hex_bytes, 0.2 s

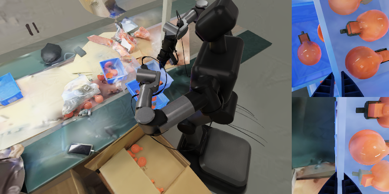R 111 898 918, -19 97 -14, -81 -24 -53, 5. L 22 894 746, 2 86 51, 93 -21 31, 9. Camera 1148, 0 81 59, 100 0 0

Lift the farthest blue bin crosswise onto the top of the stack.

7F7869826800800800FFF7FC78E7EF800800800FFF
